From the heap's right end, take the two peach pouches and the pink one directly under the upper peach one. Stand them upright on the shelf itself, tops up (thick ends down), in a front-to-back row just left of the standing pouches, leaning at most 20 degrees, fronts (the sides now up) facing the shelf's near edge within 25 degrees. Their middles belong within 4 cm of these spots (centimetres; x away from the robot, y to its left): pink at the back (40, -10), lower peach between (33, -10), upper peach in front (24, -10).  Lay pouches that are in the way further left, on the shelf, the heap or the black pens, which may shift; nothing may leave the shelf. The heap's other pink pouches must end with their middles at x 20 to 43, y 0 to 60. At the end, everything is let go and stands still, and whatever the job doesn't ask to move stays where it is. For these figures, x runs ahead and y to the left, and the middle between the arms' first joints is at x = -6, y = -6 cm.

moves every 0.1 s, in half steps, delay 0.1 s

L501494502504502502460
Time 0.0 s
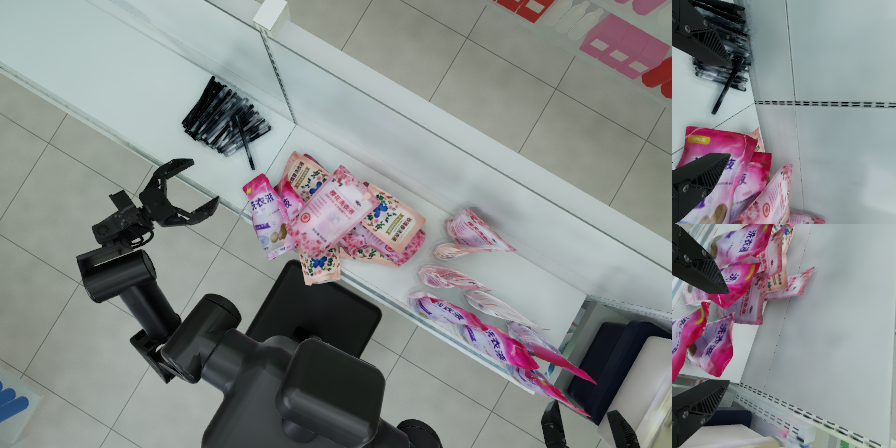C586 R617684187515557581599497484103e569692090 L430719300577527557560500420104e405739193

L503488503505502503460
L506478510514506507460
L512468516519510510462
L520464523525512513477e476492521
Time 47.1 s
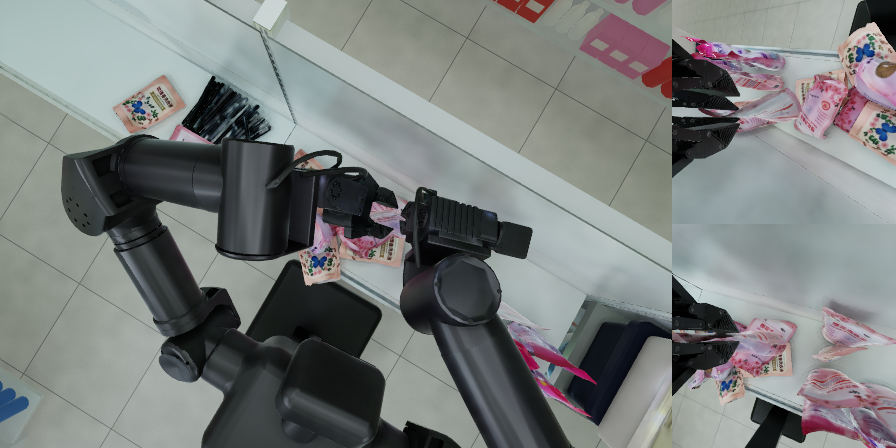C586 R536680269493599512476510403010e557606181 L526673269554584492524494597036e426634276

L500504506
L500502503
hold
L491488502
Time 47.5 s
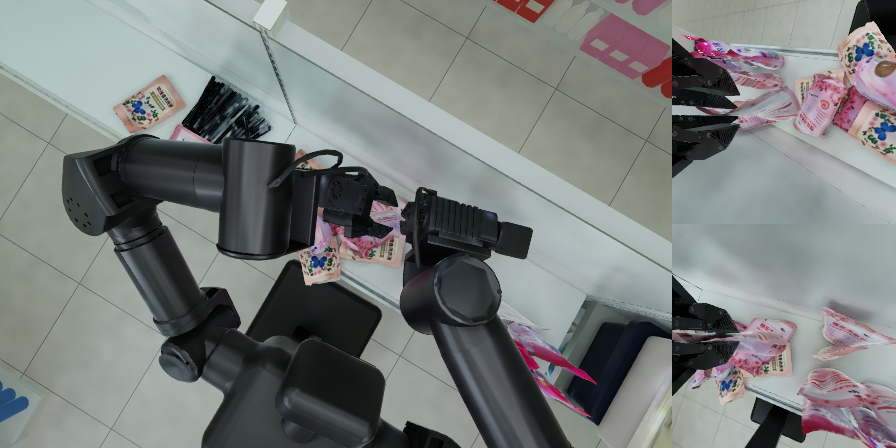C586 R536680269493599512476510403010e557606180 L526673270554584492524493597038e427634276

L481474503
L480462502
L480460502e473472476
L487470503e472470471
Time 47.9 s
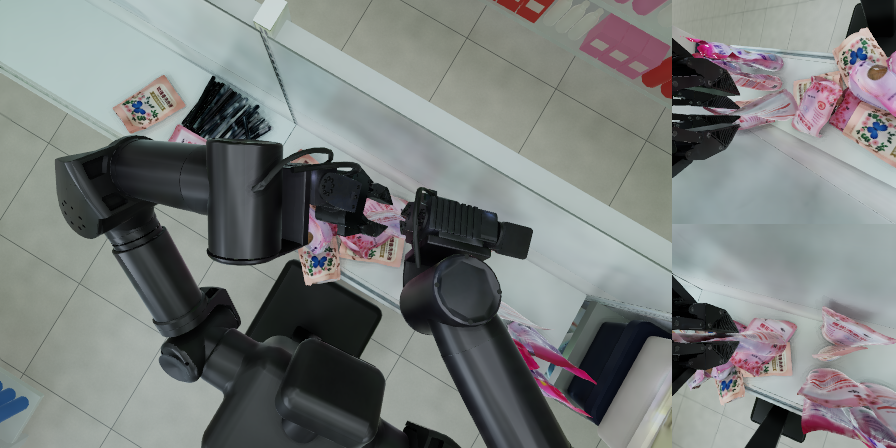C586 R536680269493599512476510403010e557606180 L523669270553584492524494597038e425632275

L488478511
L493474514499494493500
L497468518495488488500
L504460531491480481500e460488476
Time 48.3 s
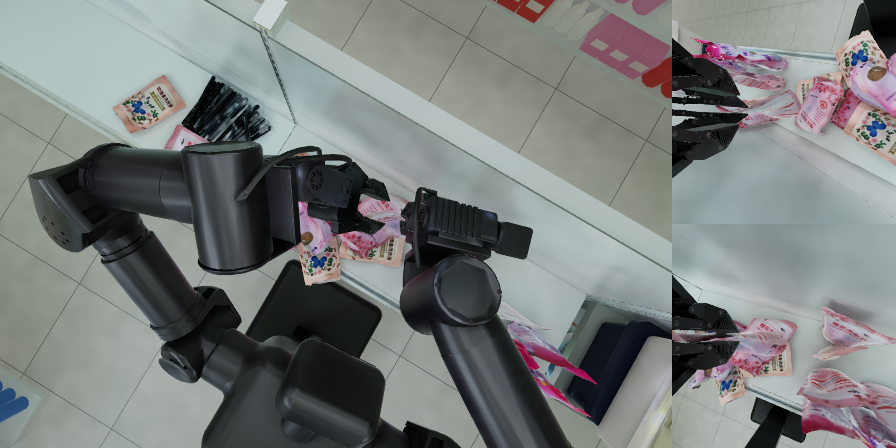C586 R536680269493599512476510403010e557606180 L521664272556583493521494598038e421629271

L509456537490478477500e456488475
L505454549493474477500
L510456545491474478500
L512466538491480481500
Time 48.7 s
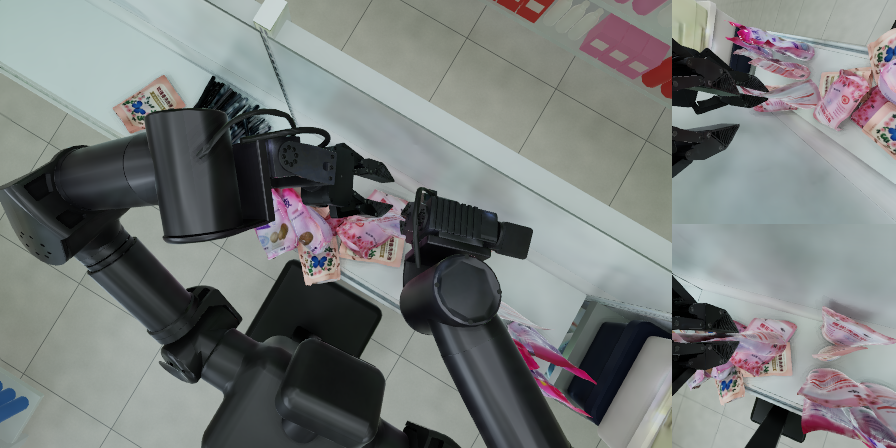C586 R536680269493599512476510403010e557606180 L524655278569573497505499600038e414628268

L509474532494484484500
L505486517495492491500e486498491
L500494506e492494491
hold
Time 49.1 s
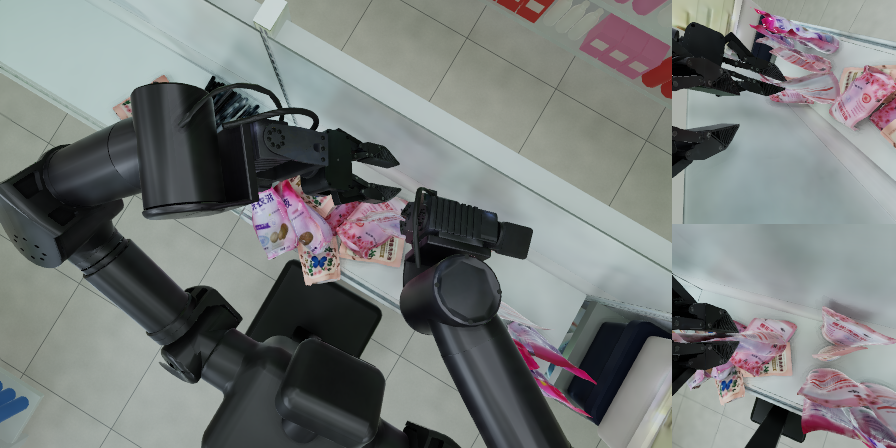C586 R536680269493599512476510403010e557606180 L525651283575566500497503600038e412629267

hold
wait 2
R506494500500504503491
R513490499501506504491
R527482503504512510491
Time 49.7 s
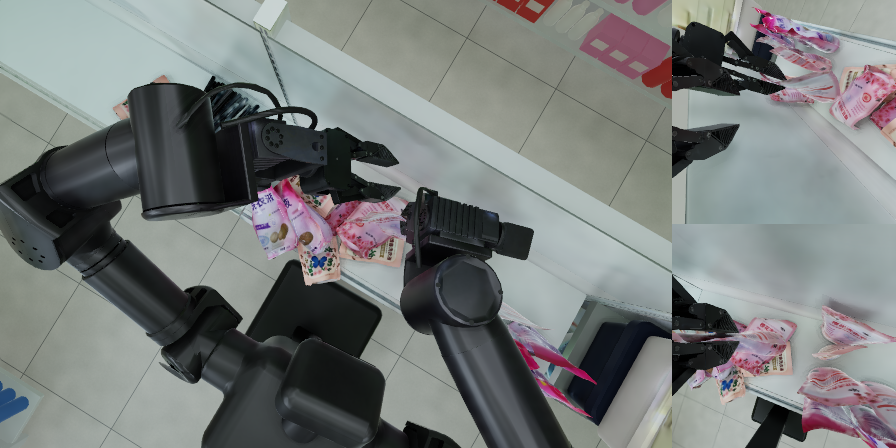C586 R536679269492599512475510404010e557606180 L525651283575566501496503600038e411628267

R537476502506518513491e546512486
R549468505507524517491e554514479
R546464504509524522491
R549462505510524523491
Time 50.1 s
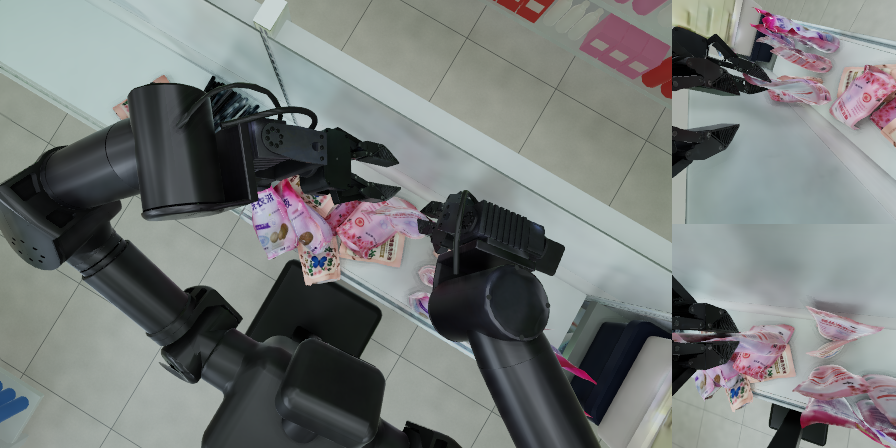C586 R544674269485597518461510409010e565607177 L525651283575566501496503600038e411628267

R559462504510526520491
R558460505510526520491
R556460504510526520491
R548466503507522517491
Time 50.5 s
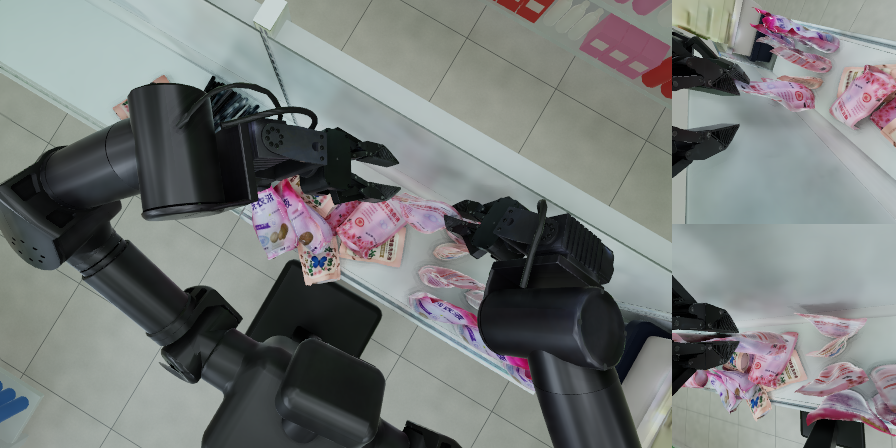C586 R555666269475593527444509418010e572609171 L525651283575566501496503600038e411628267

R540472502506518513491
R518486503504510507491
R507494502
hold
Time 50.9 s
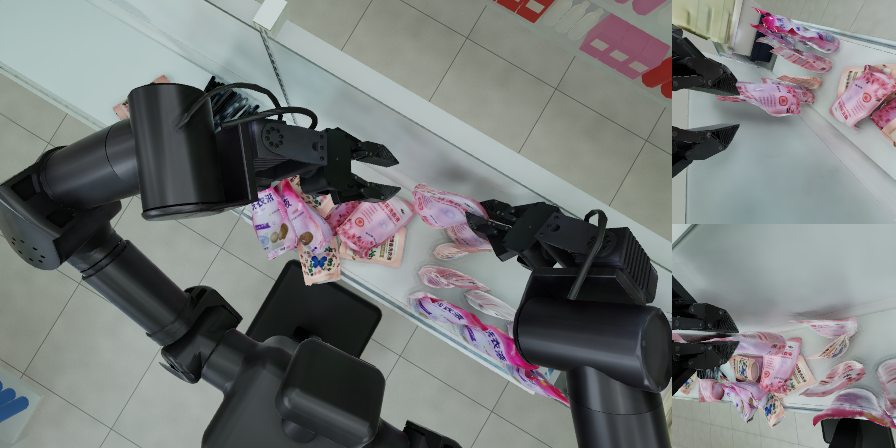C586 R561662270471590533435507424010e575611169 L525651283575566501497503600038e411629267

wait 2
L503518503494498502500e502504506
L509562511477494504500e506518519
L514624522453486510500e512540538
L508680530434476516500e515562551
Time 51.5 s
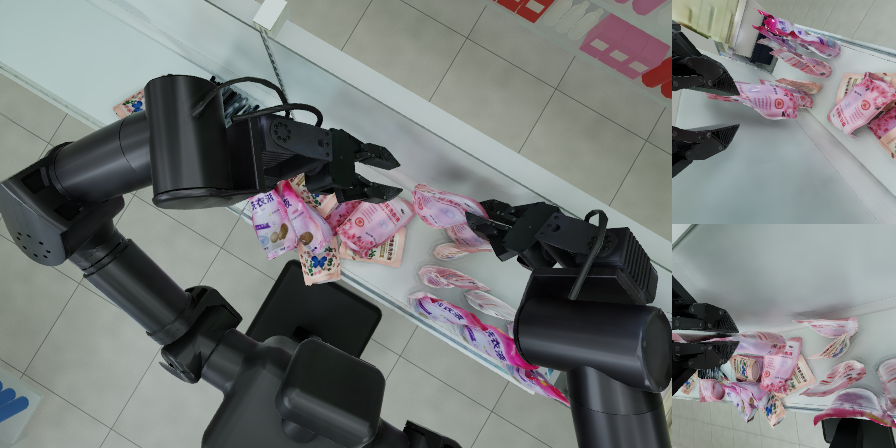C586 R561662270471590533435507424010e575611169 L527658284574567495494514599038e412631269

L500716530422468521500e514578555
L486734523419460526500e511588552
L469736514420456530500e507590544
L459716502430458530500e502584533
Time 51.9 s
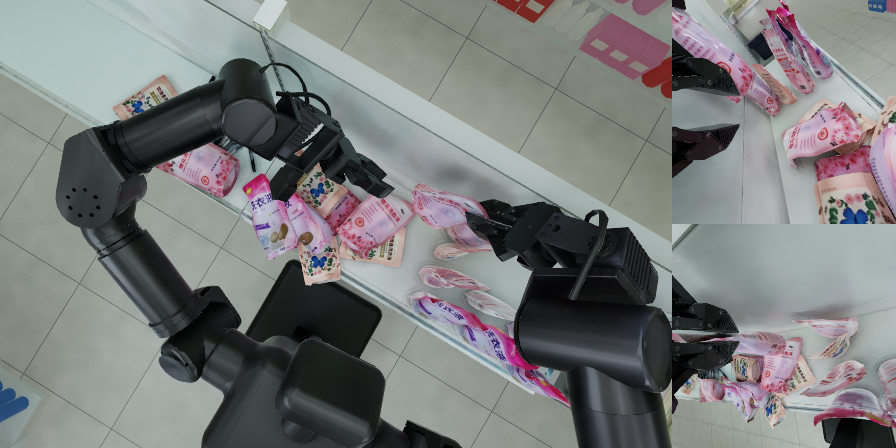C586 R561662270471590533435507424010e575611169 L527698288568569475468559574038e414645278

L455678494447466528500e497568521
L465614491466480519500e498544513
L485550495485492508500e500520506
L497512503
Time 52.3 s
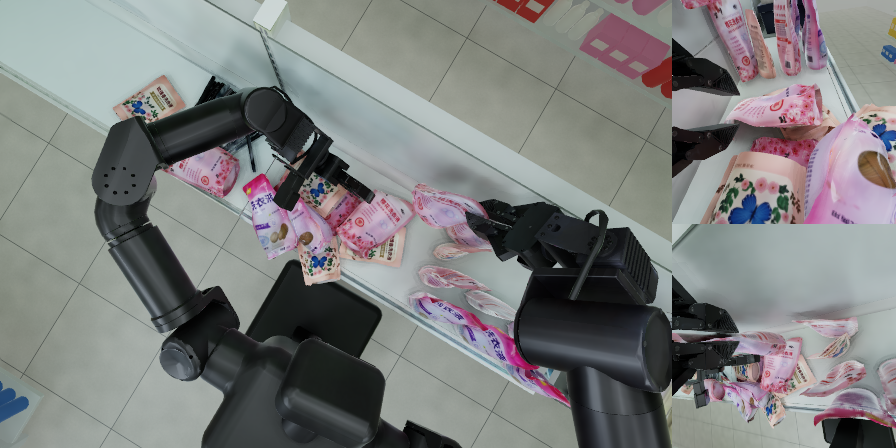C586 R561662270471590533435507424010e575611169 L520727287564569466446571545038e414656282

hold
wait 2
L507506502498498501500
L515512502
L519520497
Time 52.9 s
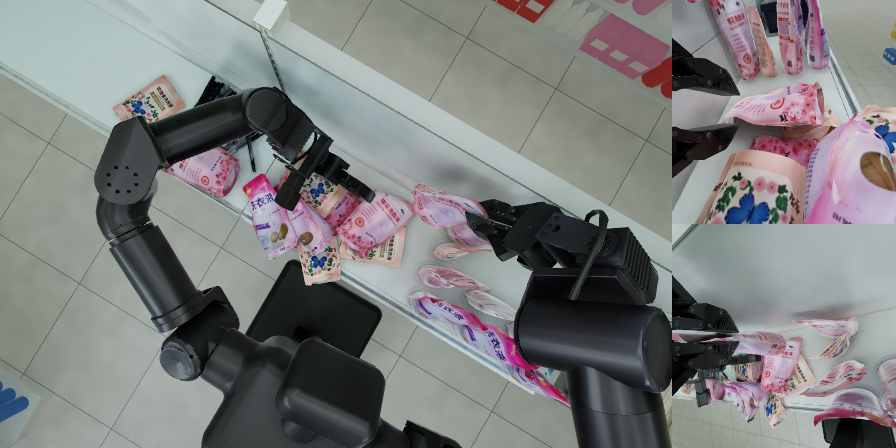C586 R561662270471590533435507424010e575611169 L521728287564569466445572543038e415657283

L517520493
L516520488
L517520485
L518520487
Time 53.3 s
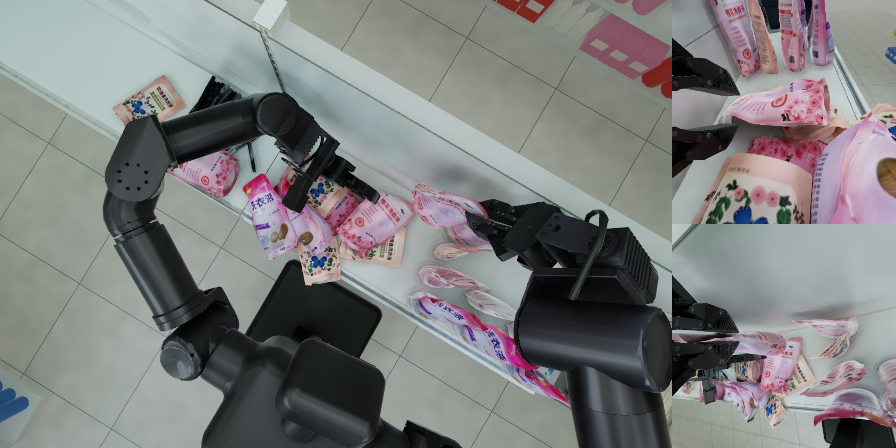C586 R561662270471590533435507424010e575611169 L525732287564569467444571543038e418658284

L518520487
L518520487
L517520485
L512512489500500500462
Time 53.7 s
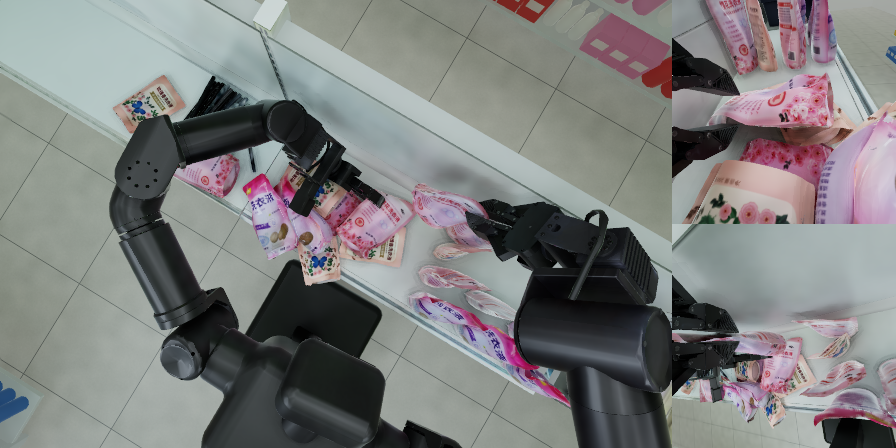C586 R561662270471590533435507424010e575611169 L528736285564570467444571543038e420659285

L505504493500500500462
L502498496500502500472
L499500498500502500478
L499500498501500502478
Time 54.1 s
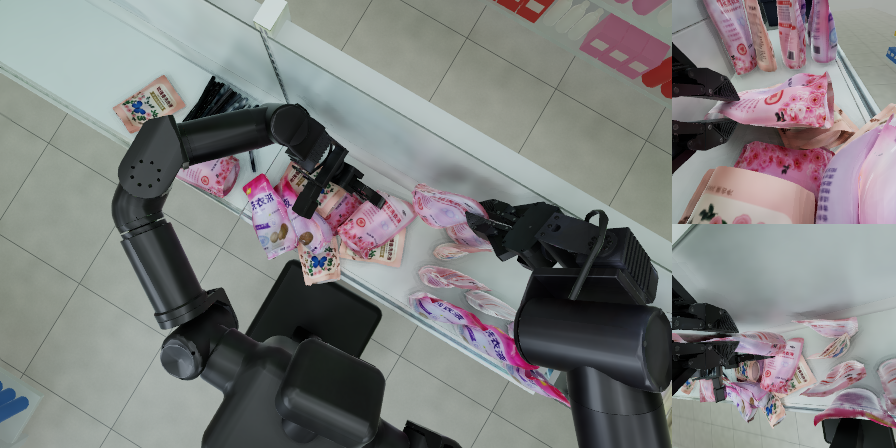C586 R561662270471590533435507424010e575611169 L529737284564569466445572542023e421659285

L499502498501500502478
L500492500495498491490
L500480500488494481490
L500474500483492478490
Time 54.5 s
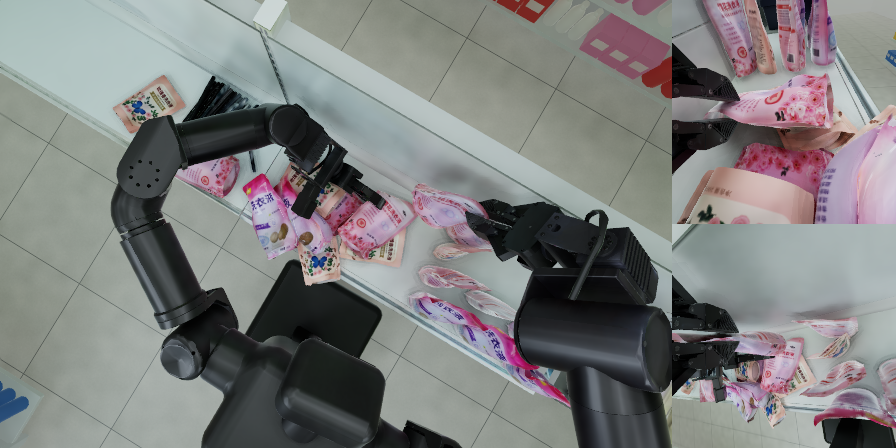C586 R561662270471590533435507424010e575611169 L529736284567566465447575541022e419660285

L503470500484492476490
L504470502484490476481
L504468502483490475482
L503466500483492475483
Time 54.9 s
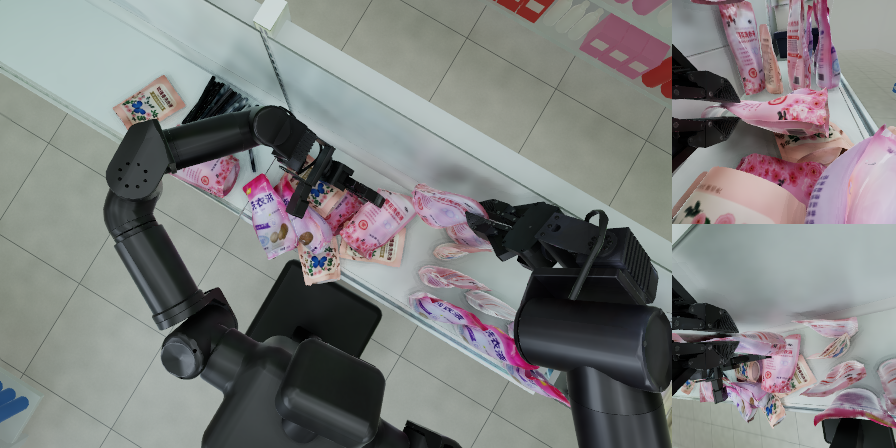C586 R561662270471590533435507424010e575611169 L529731284578551463458586529018e413665284

L503466500483492475490
L503466500483490475490
L503466500483490475490
L499466498491492484490
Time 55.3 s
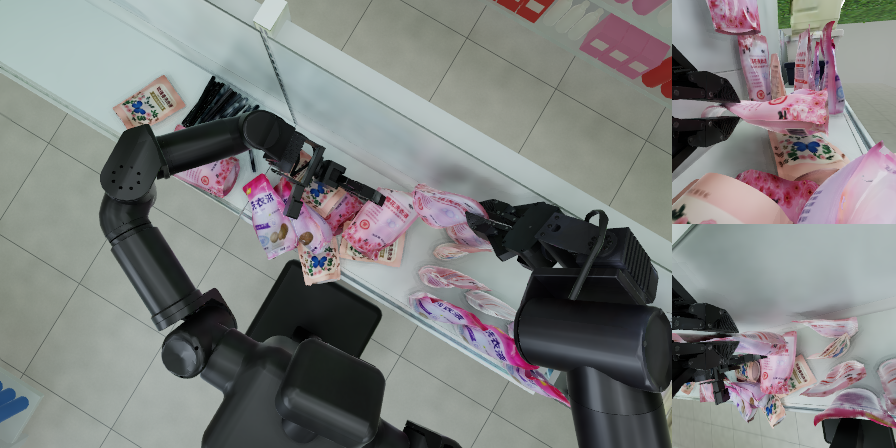C586 R561662270471590533435507424010e575611169 L529726284587533463472594517018e408669282

L493466498496492493490
L476446497498486494490
L458430497500478494490
L438416496501472492490
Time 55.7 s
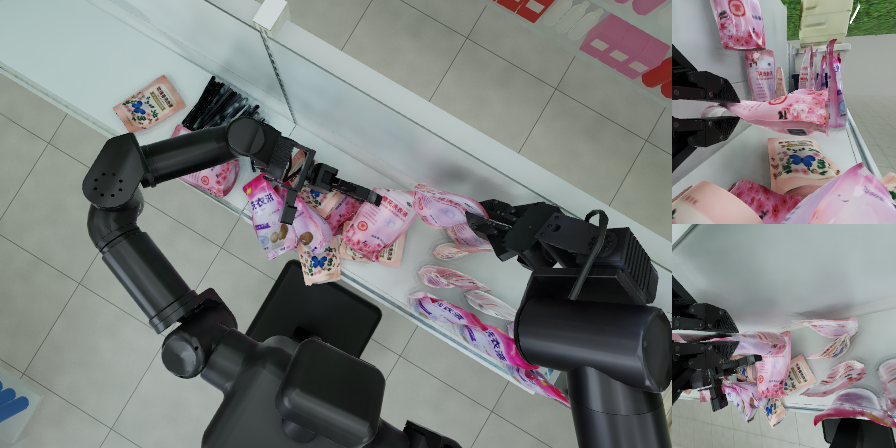C586 R561662270471590533435507424010e575611169 L526720283591529470474596513017e398671276

L425408494499470490490
L420408494499468490490
L418406495499468490490
L417408493499468490490
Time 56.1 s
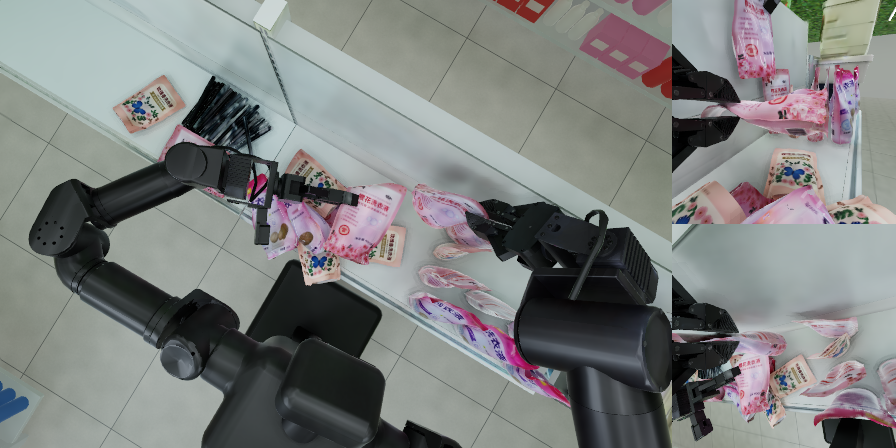C586 R561662270471590533435507424010e575611169 L511707281596527489473596507017e377679255

L415410495502466490490
L414414493502466490490
L414418493501468492490
L412422495502468493490
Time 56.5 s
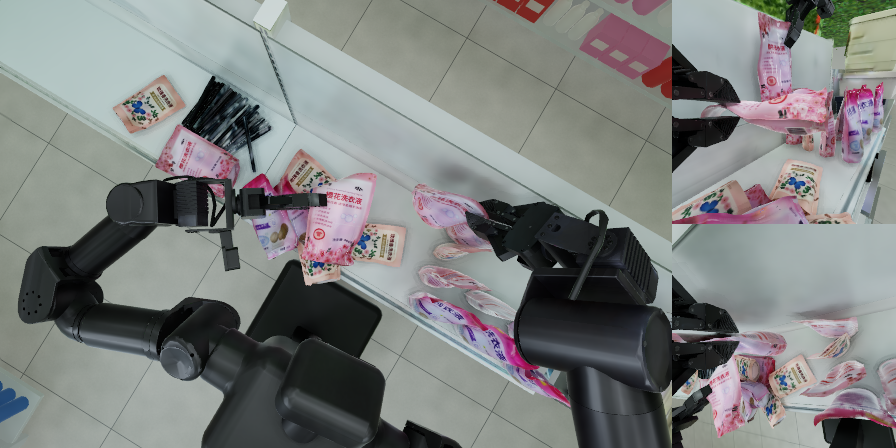C586 R561662270471590533435507424010e575611169 L494691279597524510476597501017e367691227

L411424493502466493490
L411426493502466493490
L411428493500466494490
L408428493500466494490
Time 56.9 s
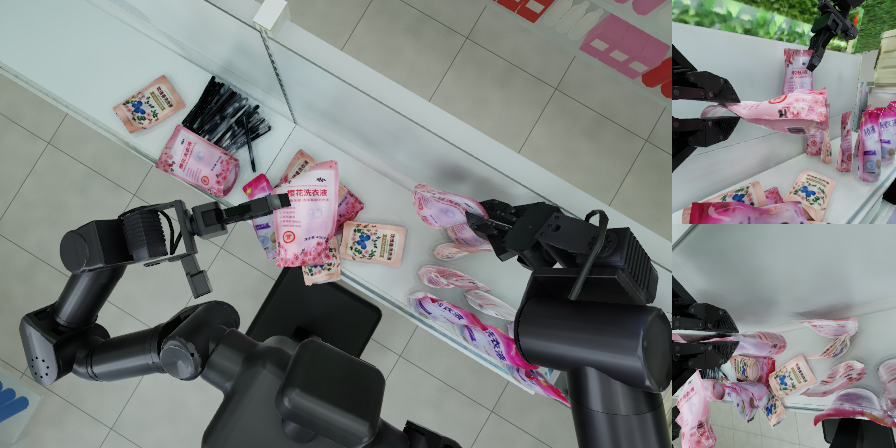C586 R561662270471590533435507424010e575611169 L476677278593521531479598496017e368697202

L408430493502468496490
L424442495502472496490
L438452496502476496490
L466472498500488497490
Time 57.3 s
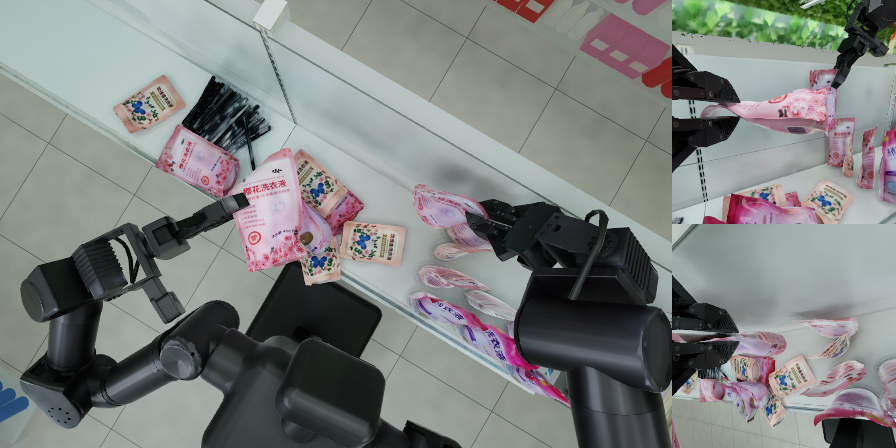C586 R561662270471590533435507424010e575611169 L460665276585519549483598492017e373699185

L489488499
L497496500
L499494498
L500494500
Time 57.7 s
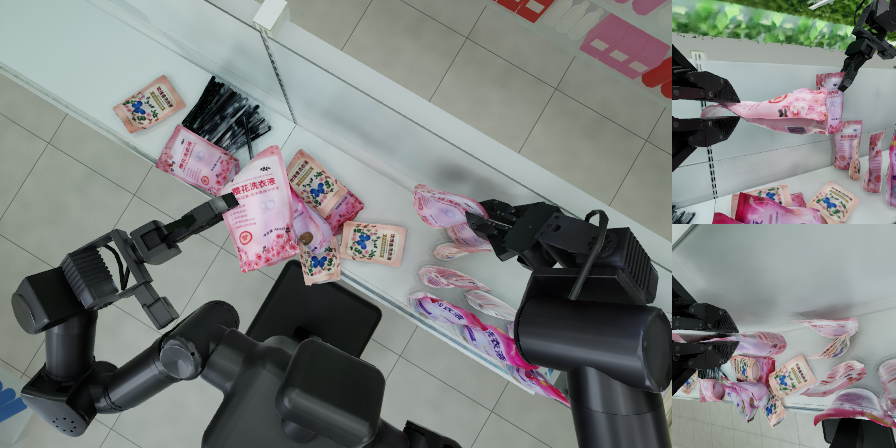C586 R561662270471590533435507424010e575611169 L457664276583519552483598491017e374699182

L500494500
L500496500
L500496500
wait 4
L497500505502498499490e502502499
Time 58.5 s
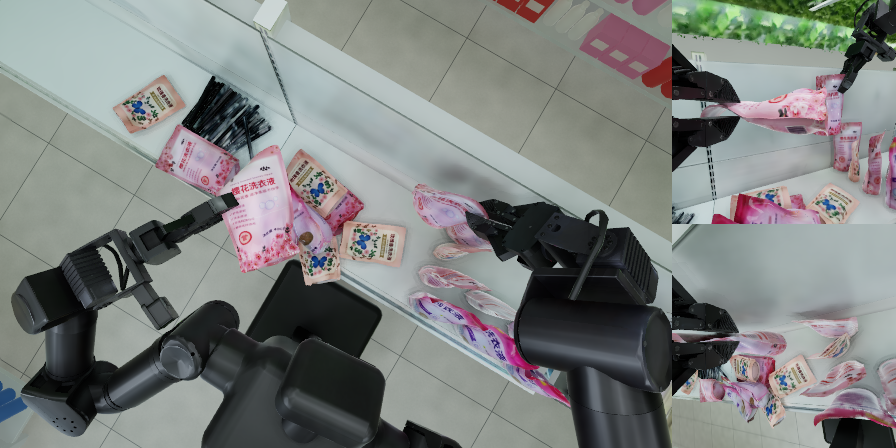C586 R561662270471590533435507424010e575611169 L457663276583518552484598491017e374699182

L486504523502494499490e501506502
L470514548500488497490e499512508
L457522572502482496490e501518513
L446534587503478495490e502522517
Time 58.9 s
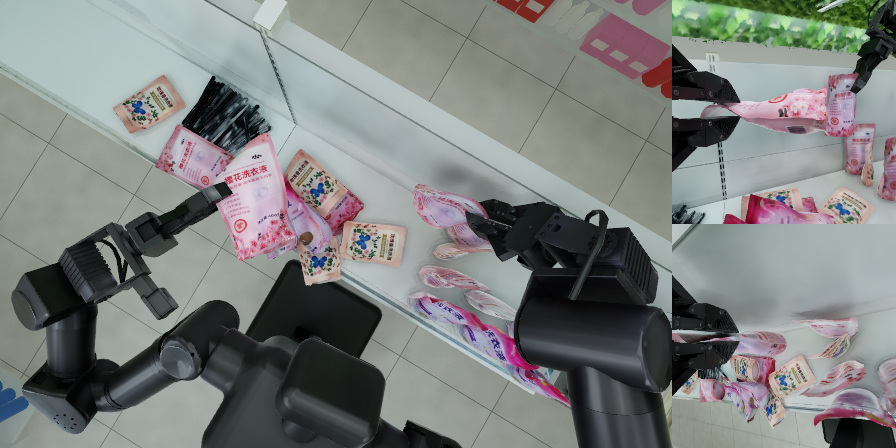C586 R561662270471590533435507424010e575611169 L453665283580517558485599492017e374700183

L438546600500476494490e502526520
L432562608499474496490e501528526
L432576611500472500490e503528527
L435590608500472503490e505530527
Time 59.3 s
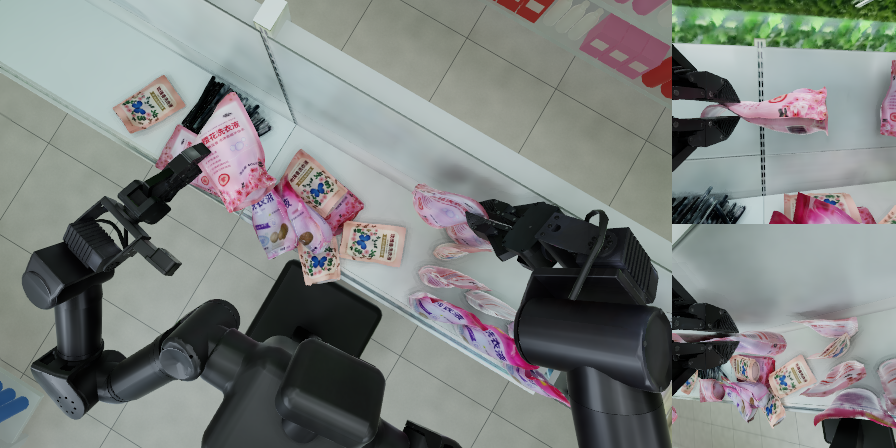C586 R561662270471590533435507424010e575611169 L439675304567514573489599491017e375705188

L440602601498474504490e505530530
L446610593498478507490e505528530
L455614582499482511490e505526530
L467614569498484513490e505524527
